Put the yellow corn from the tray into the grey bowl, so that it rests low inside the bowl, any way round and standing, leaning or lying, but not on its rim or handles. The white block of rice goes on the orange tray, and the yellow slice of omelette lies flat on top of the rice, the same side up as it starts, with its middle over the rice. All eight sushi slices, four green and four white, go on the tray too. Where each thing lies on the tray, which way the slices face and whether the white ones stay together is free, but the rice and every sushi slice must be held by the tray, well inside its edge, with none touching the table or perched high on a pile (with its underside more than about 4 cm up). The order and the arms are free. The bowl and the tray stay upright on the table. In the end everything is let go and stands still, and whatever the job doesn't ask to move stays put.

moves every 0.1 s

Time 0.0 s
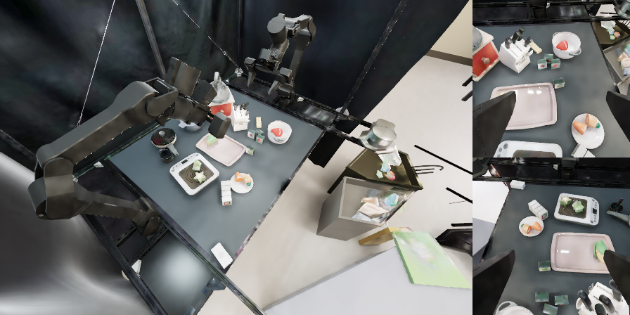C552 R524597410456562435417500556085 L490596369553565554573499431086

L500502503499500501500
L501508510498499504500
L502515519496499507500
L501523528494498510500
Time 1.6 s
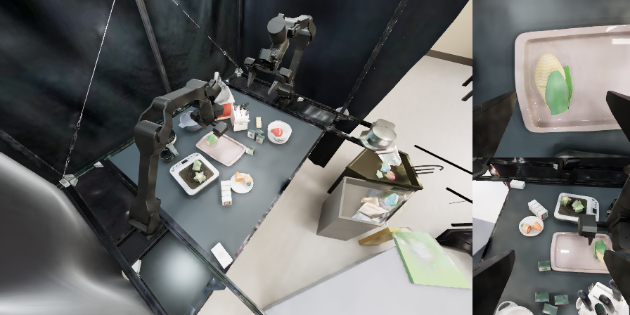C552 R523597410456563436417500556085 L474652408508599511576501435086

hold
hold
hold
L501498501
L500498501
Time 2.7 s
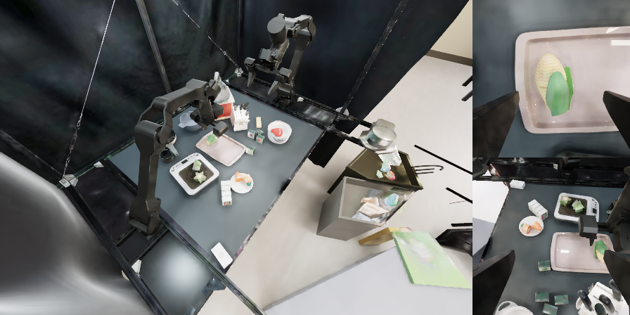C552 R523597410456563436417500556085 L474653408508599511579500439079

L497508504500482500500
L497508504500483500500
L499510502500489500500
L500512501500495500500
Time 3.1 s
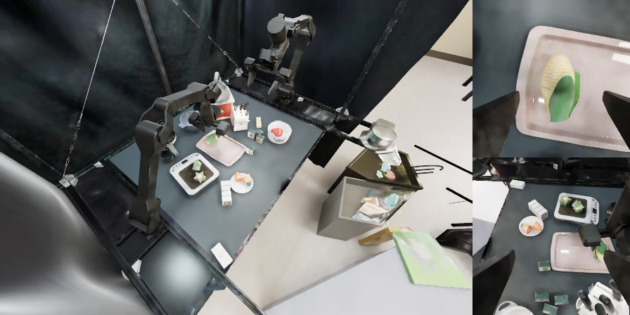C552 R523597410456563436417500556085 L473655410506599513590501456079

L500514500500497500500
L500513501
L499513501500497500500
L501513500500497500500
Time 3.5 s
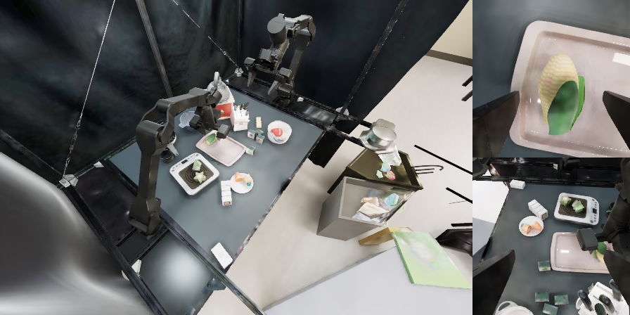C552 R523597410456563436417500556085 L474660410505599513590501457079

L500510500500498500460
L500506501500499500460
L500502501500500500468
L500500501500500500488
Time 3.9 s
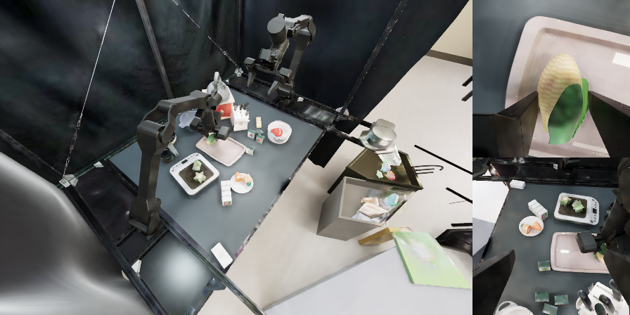C552 R523597410456563436417500556085 L474663410505599513591501460041

L500500500500500500491
L500500500500500500492
L500501500500500500492
hold
L498488501
L496475502501499500490
L486467516506494498490
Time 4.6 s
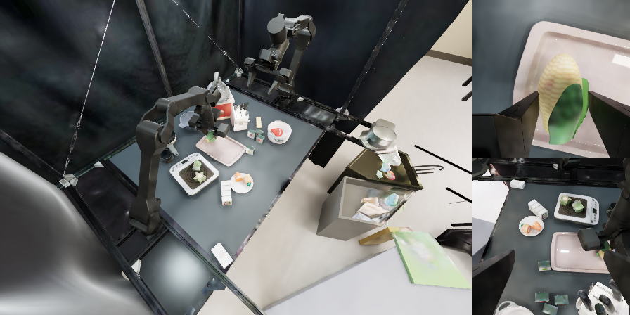C552 R524597410456563436417500556085 L472658411505599514592501460040

L475467525509489497490
L468467533511487497490
L469467532511487497490
L470466531511487497490
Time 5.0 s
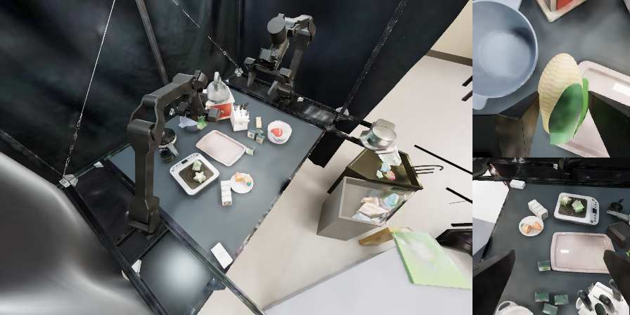C552 R524597410456563436417500556085 L461645423505596529597502477040

L469466531511487497490
L481478519507492498490
L494493506503497499490
hold
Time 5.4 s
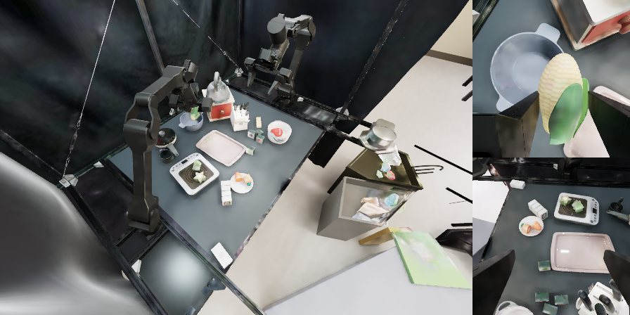C552 R524597410456563436417500556085 L454639430504593537599501486040

hold
L499498500
hold
hold
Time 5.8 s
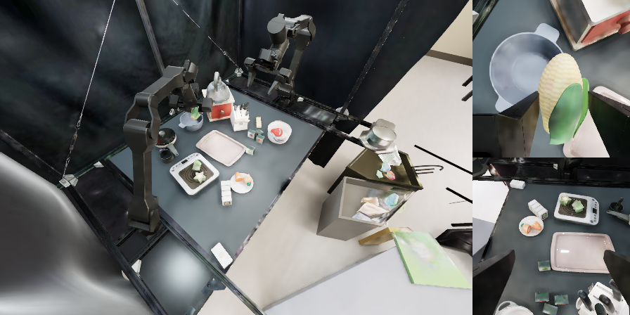C552 R524597410456563436417500556085 L454639430504593537599501487040

hold
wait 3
R500504499502500499500
R499514495507499497500
R499529490514497494500
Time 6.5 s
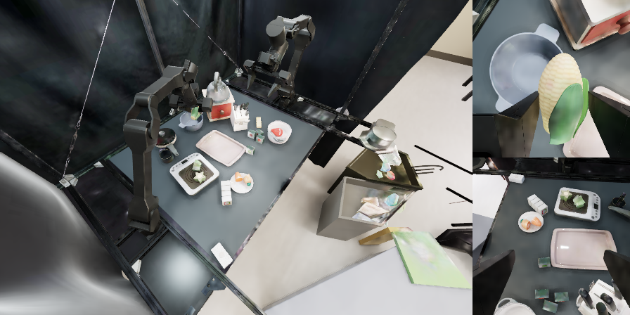C552 R523601409459568439417499556085 L454639430504593537599501487040

R500544487520495491500
R501555487525493489500
R504561489528492487500
R509564492530491486500
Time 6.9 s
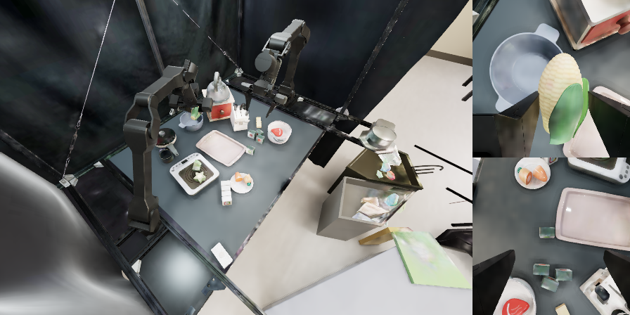C552 R525623404476590464411495546085 L454639430504593537599501487040

R511562497530491487500
R513558501530491487500
R514551504527491488500
R512541506523492489500
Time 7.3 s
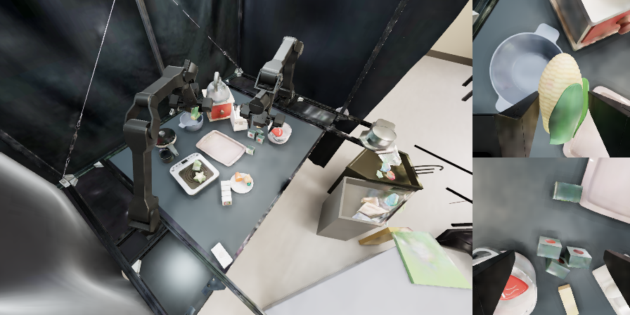C552 R530645405496600501405495532085 L454639430504593537599501487040

R510531506517494492500
R506518504510496495500
R502507501504499498500
hold
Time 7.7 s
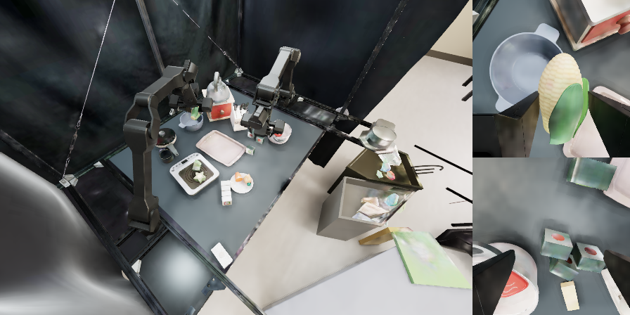C552 R532652407501599514404498527085 L454639430504593537599501487040

hold
hold
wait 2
L495511508
L482536524
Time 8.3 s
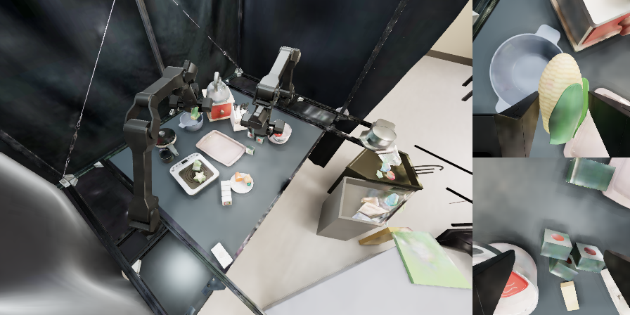C552 R532652406501599514404498527085 L453641432504593538599501487040

L470559534
L471555527
L486527512
L498505502
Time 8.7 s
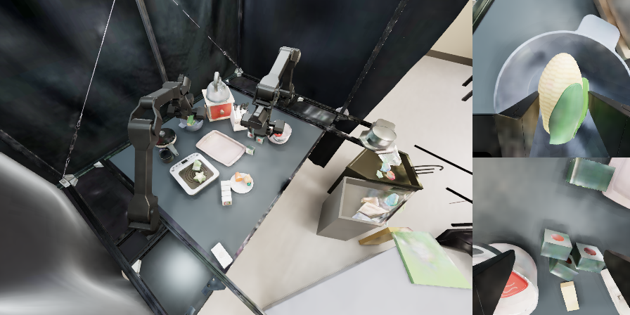C552 R532652406501599514404498527085 L444658440504593537599501487040

L502500499
hold
hold
hold
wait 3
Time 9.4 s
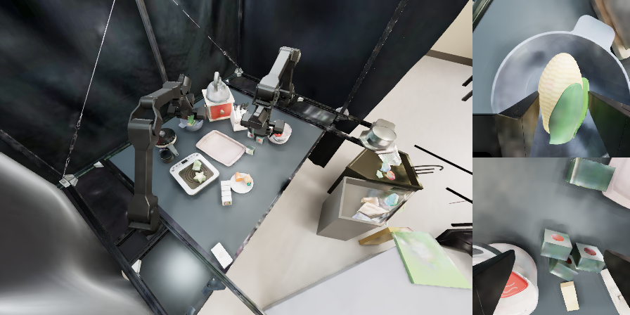C552 R532652406501599514404498527085 L445658440504593537599501487040

R501506502500502500472
R501511503500503500472
R501513505500504500485 L499502500
R500512505500505500507 L500505501
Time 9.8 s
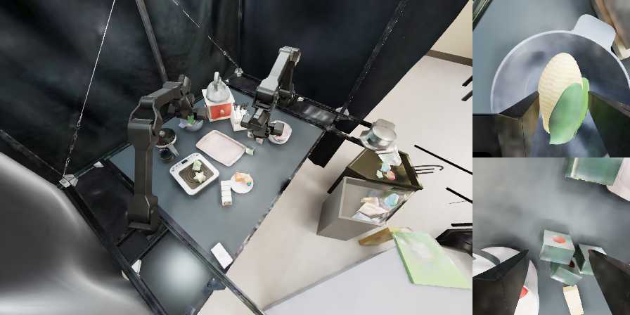C552 R532655408502599514405497531058 L445659440504593537599501487040

R501513504500504500500 L499506501
R501513503 L500507501
R501513502 L500505500
R501512501 L499503500
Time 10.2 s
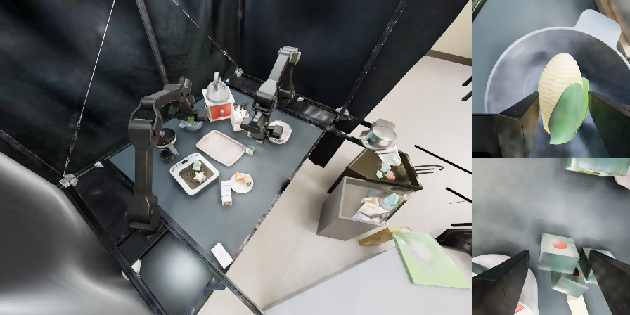C552 R532660409502599514406497534057 L445661440504593537599501487040

R500509501500501500470 L499502500
R500506501500501500470 L499502500
R500503501500501500483 L500501500500500500518
R501501501501500499492 L500501500500500500518
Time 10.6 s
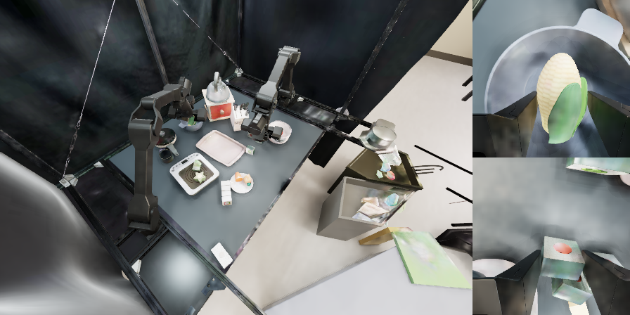C552 R533662409502599513406497534035 L444661440504593537599501487052

R501501501501500499492 L500501500500500500513
R500501500500500500492
R499489500500498501490 L499487500
R499476498500495501490 L500475499
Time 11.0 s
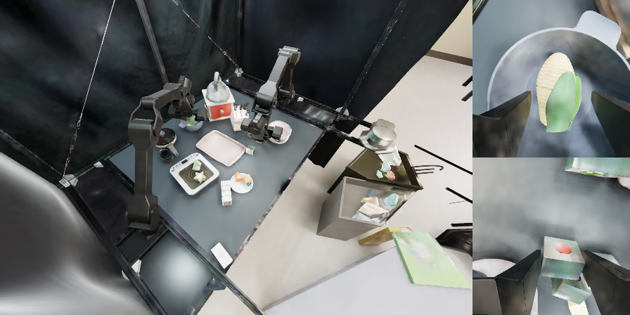C552 R532660409502599513406497533035 L444658440504593537599501487057

R498469499498489503490 L496468483498502501500
R499468502497484504490 L492469468496504503500
R498469502497481506490 L489470457494506503500
R499469502497481505490 L488471454494507503500
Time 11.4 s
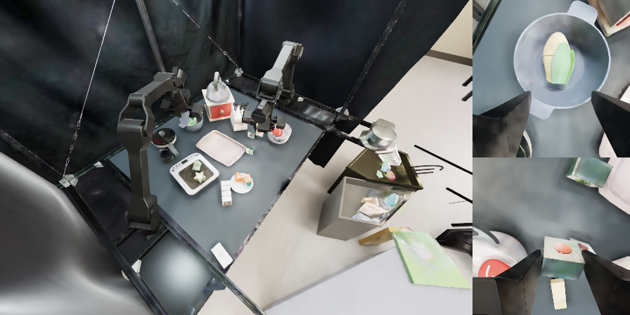C552 R532648409494599509401493512035 L441645428504595531598503481057

R499469503497481505490 L487471453494507503529
R498468502497482505490 L488470453494506503529
R498468502497482506490 L488470453494506503516
R499468502497481506490 L488470453494507504500
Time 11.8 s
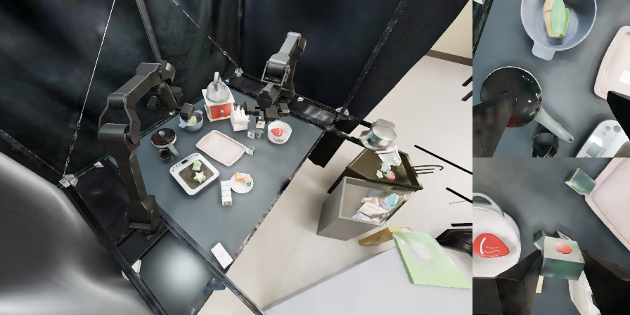C552 R531635410486599503402486487035 L436632409503597523596504472087

R498468502497481505490 L488470453494507504500
R498469502497481505490 L488470453494506503500
R499481502498489503490 L492482472497504502500
R500493501499496501490 L497494491
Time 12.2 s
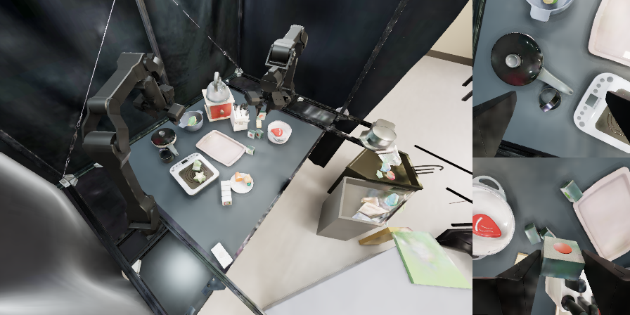C552 R531626411481598496407480468035 L433622395501599517593505464085

hold
hold
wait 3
L503501500
L511503499499501499500
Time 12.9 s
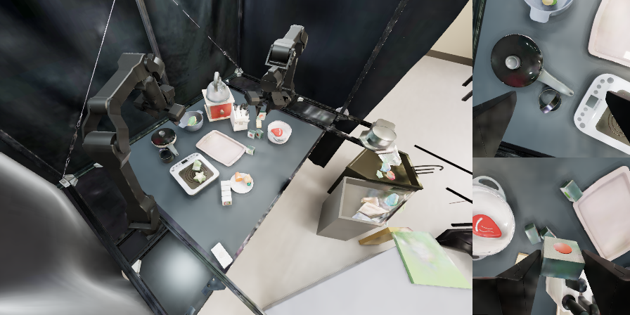C552 R531626411481598496407480469035 L433623395501599517593505464085

L521506496498502498500
L532508493498503497500
L542511490497504497500
L551513485496505497500
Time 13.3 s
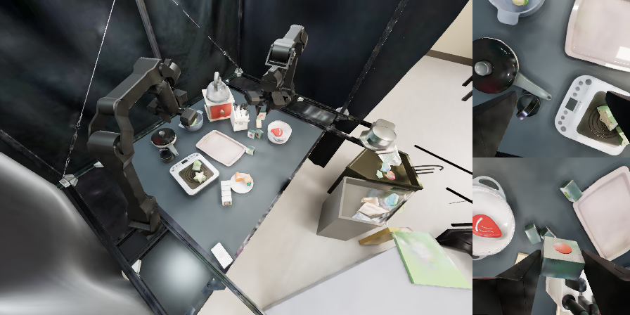C552 R531626411481598496407480469035 L447626392504599513591501459085

L557514479496506497500
L561516471495506497500
L563517463494506497500
L563519454493507498500
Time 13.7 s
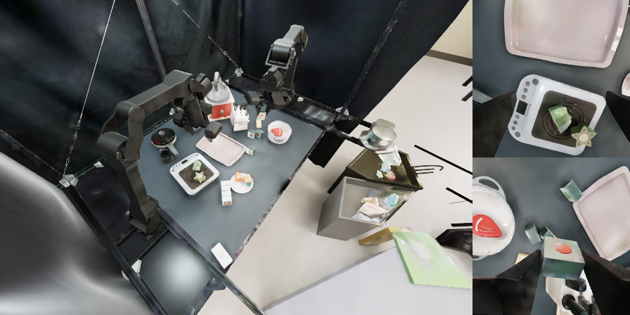C552 R531625411481598496407480469035 L468632382508599507588496453085

L561520447492508499500
L556521439492507500500
L551521432492508501500
L543522426492508502500
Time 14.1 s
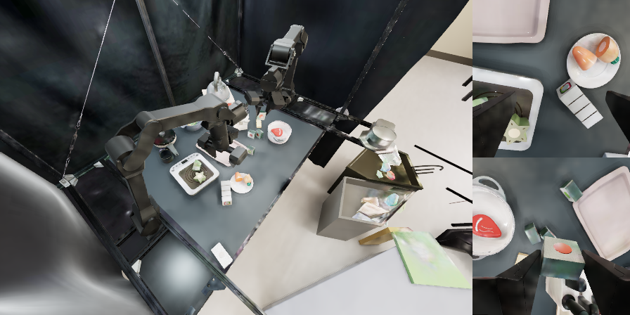C552 R530625411481598496407480468035 L493642354507600494582491443085

L534520423492508503500
L525520421493507505500
L516520421494507506500
L507519423495507506500
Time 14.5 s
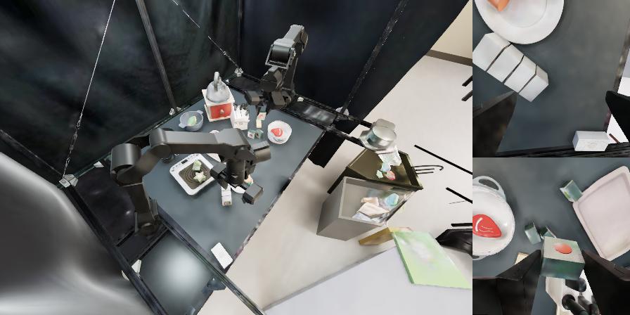C552 R530625411481598496407480468035 L502650322498599486576492435085

L499518427495507506500
L492516433497506506500
L487514440498505506500
L484512447498506506500
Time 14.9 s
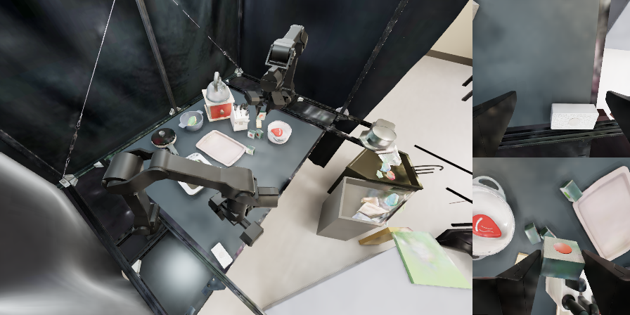C552 R530625411481598496407480468035 L498656297488598483570496429085

L483511455499505506500
L483509463500504505500
L485508471500503503500
L488506481500502503500
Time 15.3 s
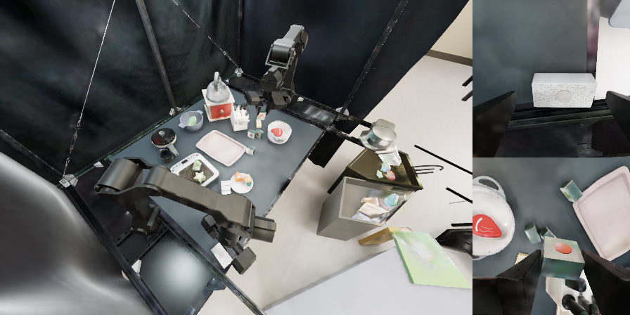C552 R530625411481598496407480468035 L492660283482597484566500425085

L493503488
L498500496
hold
hold
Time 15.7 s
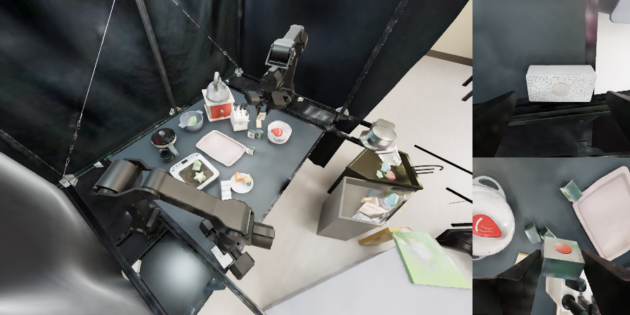C552 R530625411481598496407480468035 L491660281481597484566501425085

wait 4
R497503497501499500490
R489511490502494500490
R479522482504488501490
R470532476505483501490
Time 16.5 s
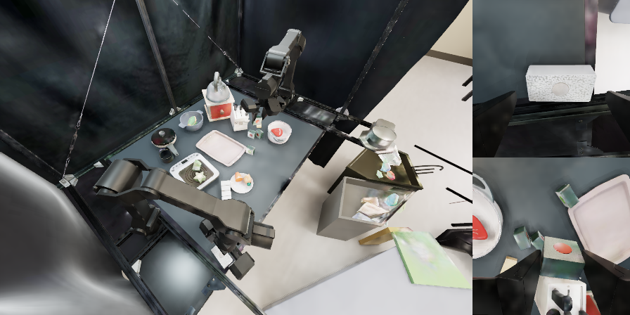C552 R525632406481598497411481458035 L491660281481597484566501425085

R464540474506480501490
R461546475507479501490
R462548479507479500490
R466545483506481500490
